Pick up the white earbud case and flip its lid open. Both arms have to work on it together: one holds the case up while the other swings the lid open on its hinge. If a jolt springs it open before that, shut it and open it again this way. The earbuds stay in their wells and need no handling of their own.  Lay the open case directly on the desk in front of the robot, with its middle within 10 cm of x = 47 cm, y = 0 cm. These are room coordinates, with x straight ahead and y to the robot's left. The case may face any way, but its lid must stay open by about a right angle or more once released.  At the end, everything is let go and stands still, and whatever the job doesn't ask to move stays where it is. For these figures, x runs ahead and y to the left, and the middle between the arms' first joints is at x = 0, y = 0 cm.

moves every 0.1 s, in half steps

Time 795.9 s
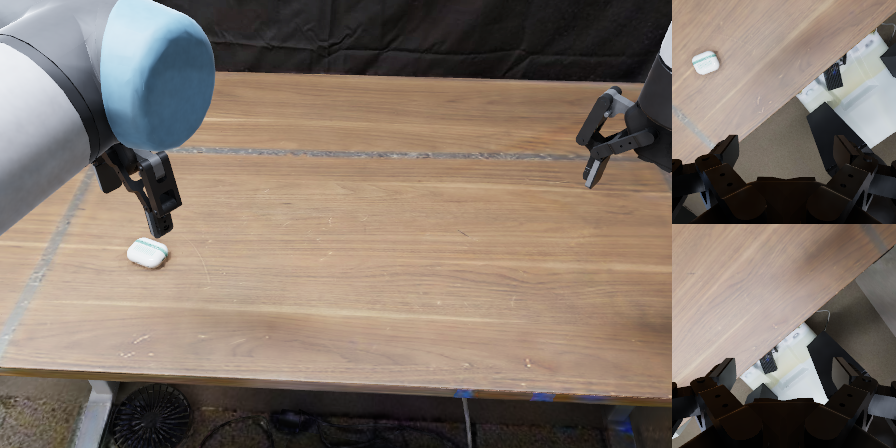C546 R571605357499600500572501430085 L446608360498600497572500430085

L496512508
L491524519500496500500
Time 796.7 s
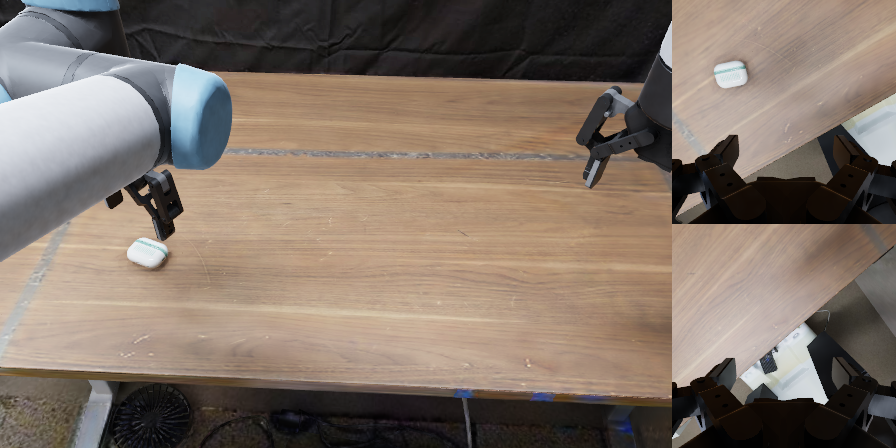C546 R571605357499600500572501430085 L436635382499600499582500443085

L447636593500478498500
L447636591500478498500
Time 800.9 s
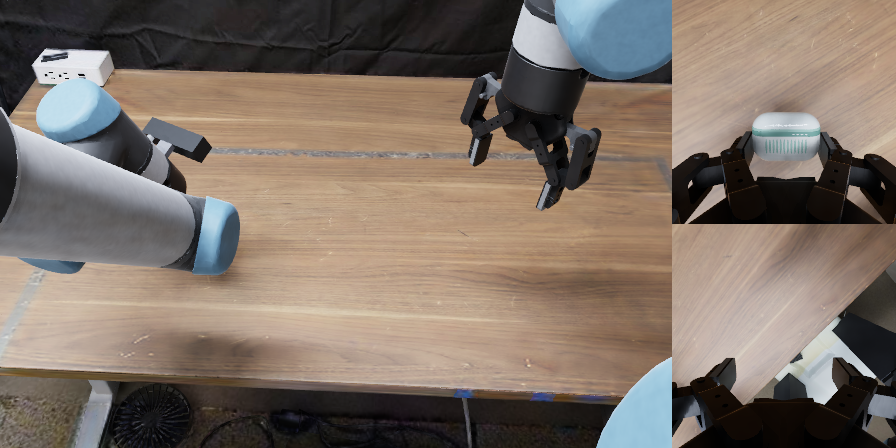C546 R542613375494600496563500423085 L452660400530591529582492443057

R388528570496512506495 L657444479548526459490
R388530572496512506495 L657444479550526457490
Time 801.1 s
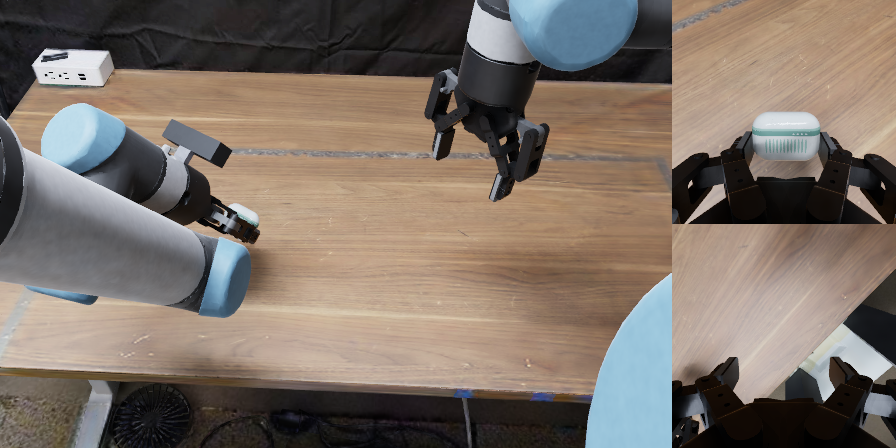C546 R532615381492600495560501420080 L466654399544581540576491435057

R386530573494512506500 L657446477550526457490
R397536562496512504500 L653446475548526457490
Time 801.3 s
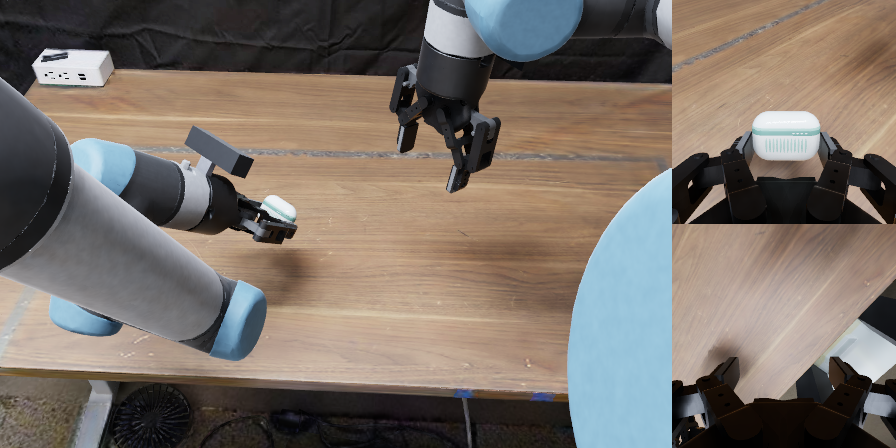C546 R522618387490599493557500418079 L480649397557567548569492428057

R411542553496510504500 L655448475548526459490
R438548534498506502500 L641452476542524464490
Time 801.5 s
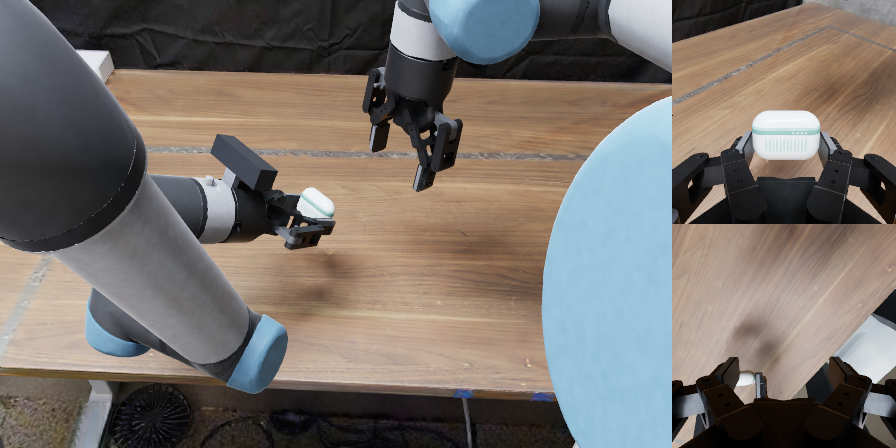C546 R515622391489599493555500416079 L494644395569551551562495422057

R457550522 L627458479538522466490
R480540507 L587470485527516476490
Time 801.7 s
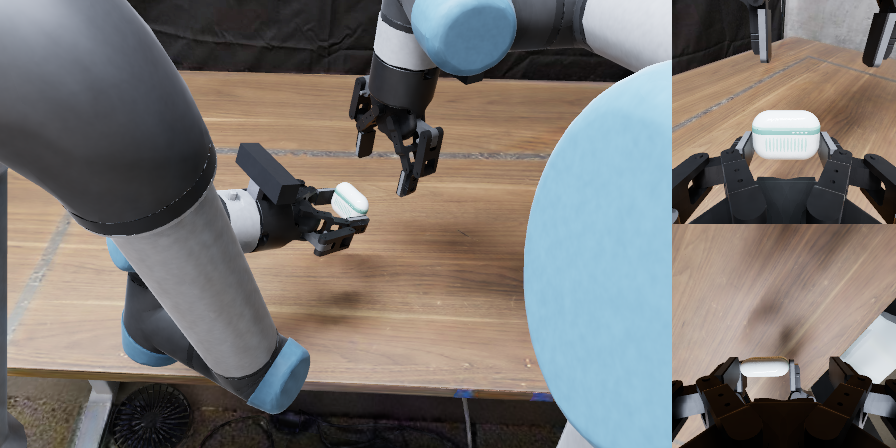C546 R512626393489599492554500416079 L504640393577538552557498418057

R490530503 L562482490519510483490
R498514498 L526494495508504494490
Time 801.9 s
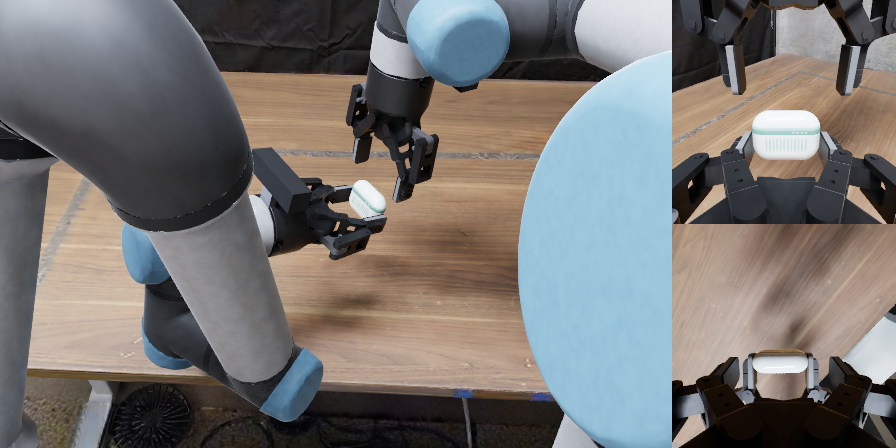C546 R511629393489599493554500416079 L509639392580532552554500416057

R498508498 L514498497
hold
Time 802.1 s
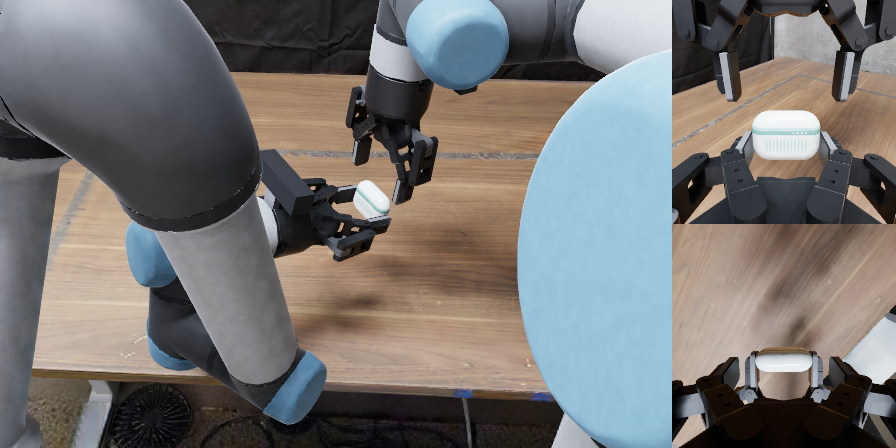C546 R511629393489599492554500416079 L509639392580531551554500416057

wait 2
R498506500
R496512498
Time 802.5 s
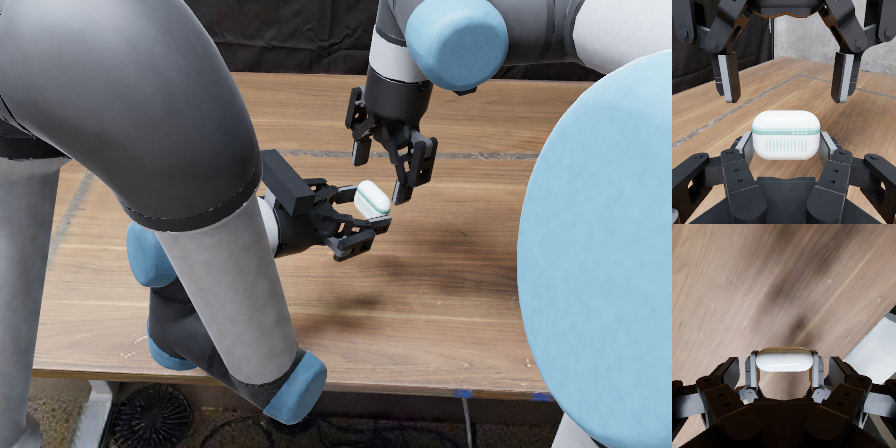C546 R511630393489599493554500416079 L510639392580531551554500416057

R496520496500500500495
R494524496502500500495
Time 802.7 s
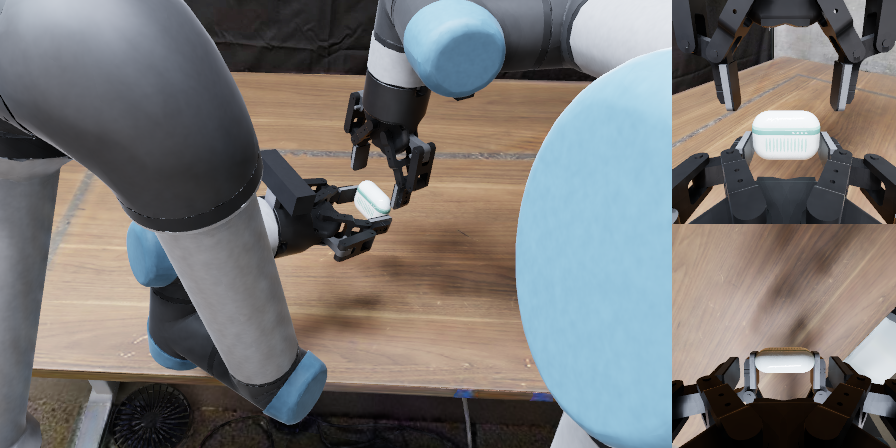C546 R510631393489599493554500416077 L510639392580531551554500416057

R496520498502500500494
R498514498
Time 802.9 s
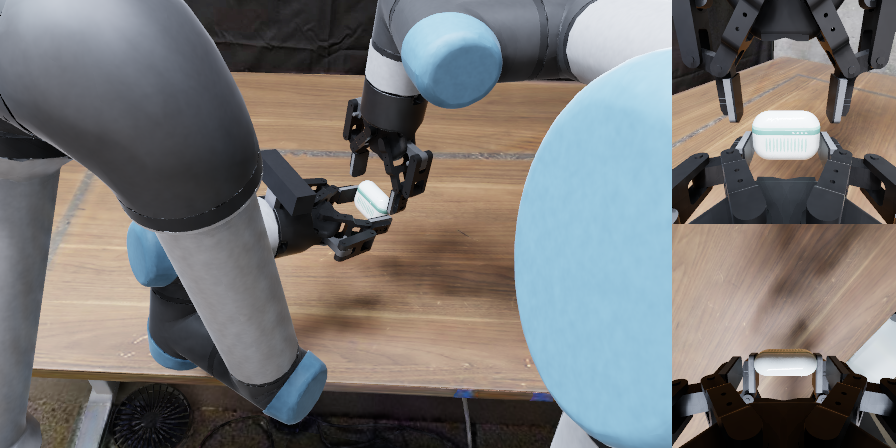C546 R510633393489599494554501416074 L510639392580531551554500416057

R500506498
hold
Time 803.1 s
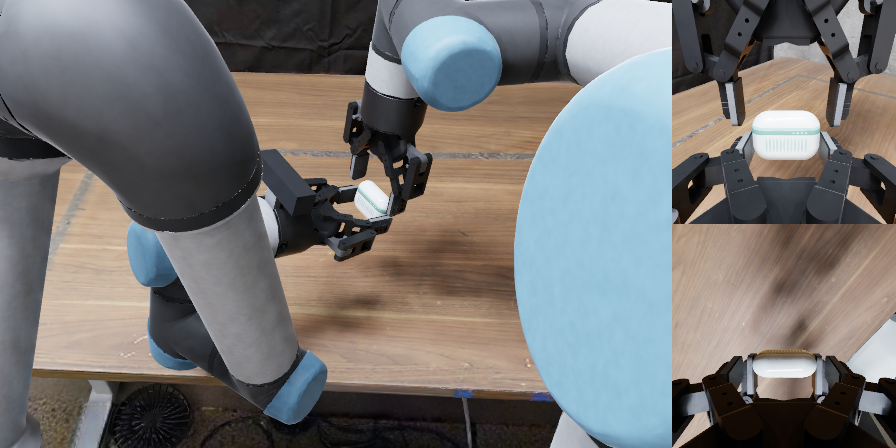C546 R510633392489599493554501416073 L510638392580531551554500416057

hold
hold
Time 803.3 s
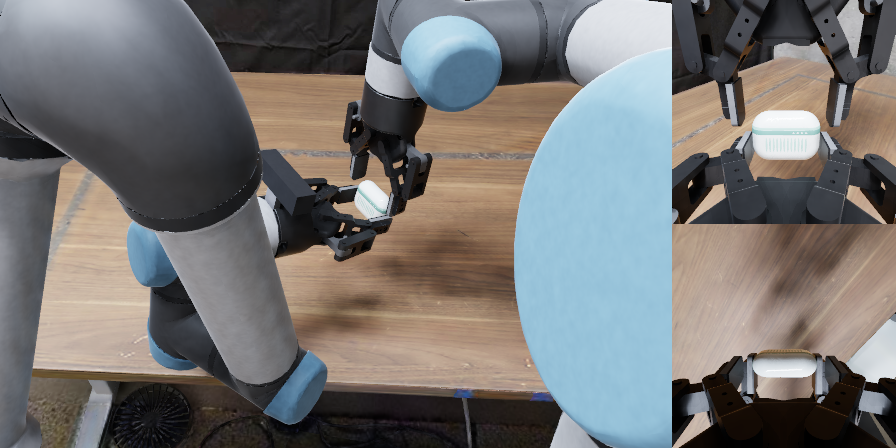C546 R510634392489599493554501416073 L510638392580531551554500416057

R500500500498500500460
R500500500500500500460
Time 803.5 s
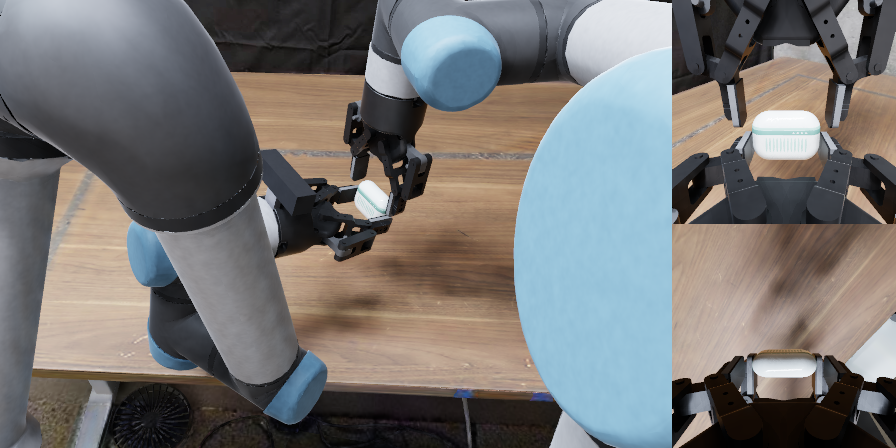C546 R510634392489599493554500416064 L510639392580531551554500416057

R500500500500500500460
R500500502500500500460
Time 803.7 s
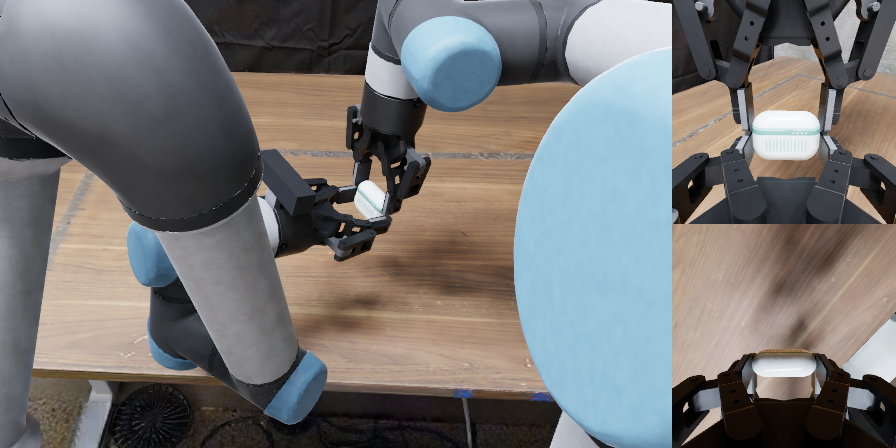C546 R510634392489599493554500416056 L510639392580531551554500416057

R500500502500500500460
R500500500500500500460
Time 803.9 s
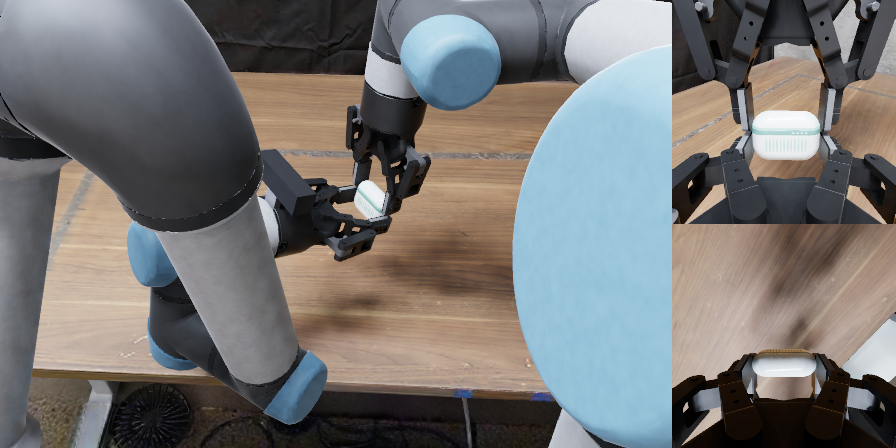C546 R510634392489599493554500416056 L510639392580531551554500416057

R502498500493500512490
R502496502483500523490
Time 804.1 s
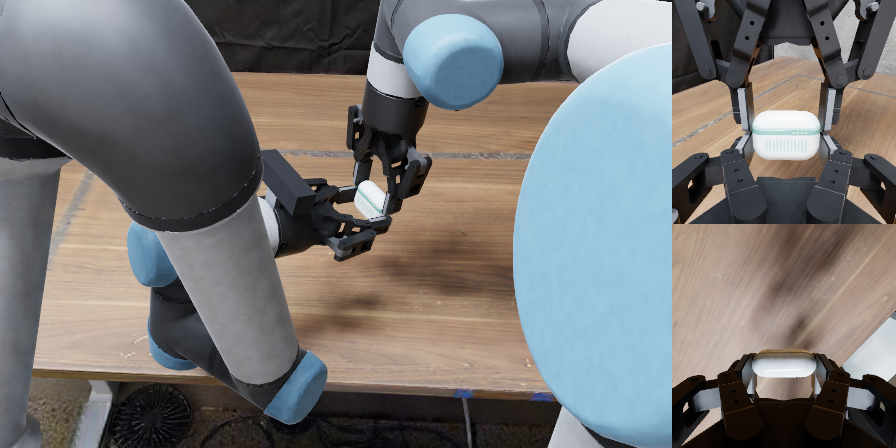C546 R510634392485598491554500416056 L510639392580531551554500416057

R502496502474500538490
R502496504472500544490
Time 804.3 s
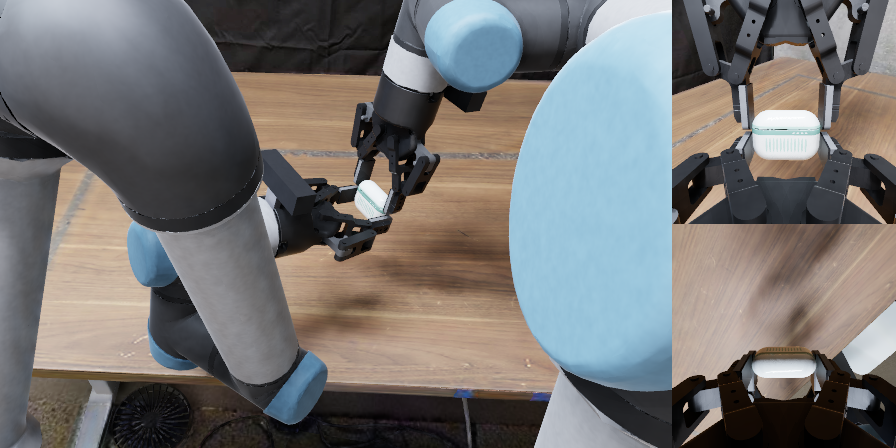C546 R510633392474595482554499416056 L510638392580531551554500416057

R504494504469500552490
R504494506467500554490
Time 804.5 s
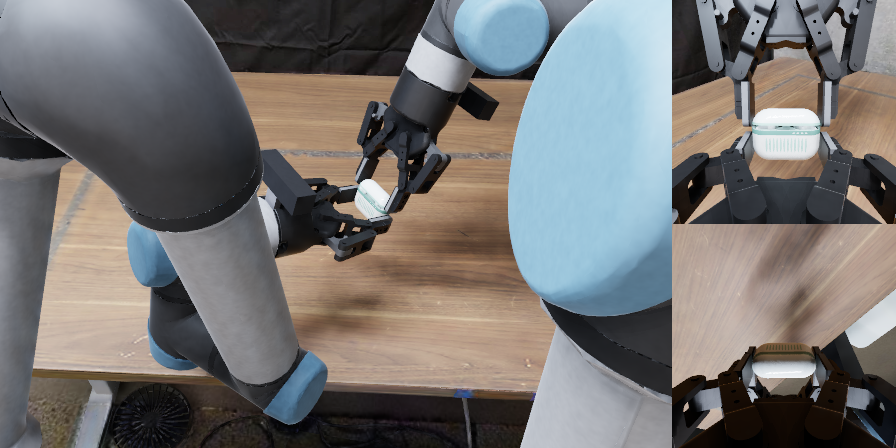C546 R510633392459587473554500416056 L510638392580531551554500416057

R506494506463500558490
R506494508461500560490
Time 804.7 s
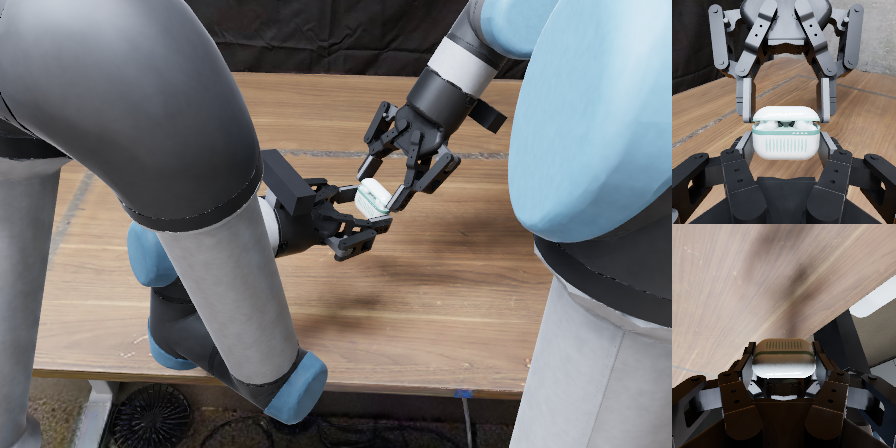C546 R511633393444574463554500416056 L510638392580531551554500416057

R508496508461500562490
R508498508461502562490
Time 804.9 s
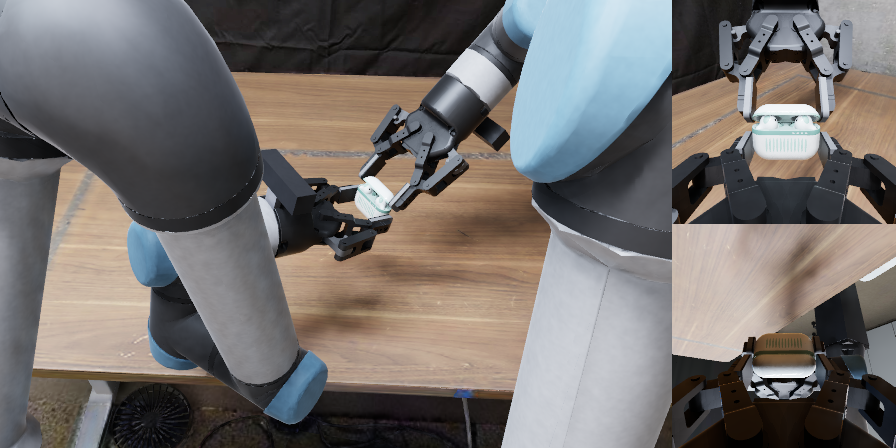C546 R511632393431557455554500416056 L510638392580531551554500416057

R510498507461502562490
R511500509459502562490
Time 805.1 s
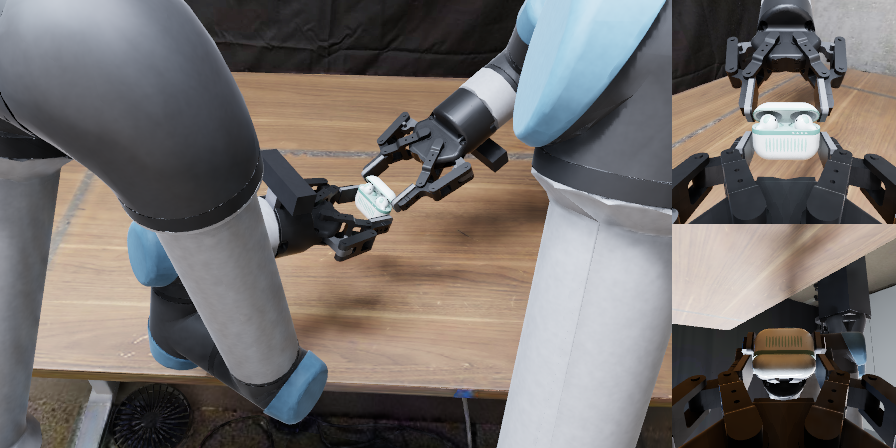C546 R512632393422536449554500416056 L510638392580531551554500416057

R509502510461500560490
R509504510463500558490
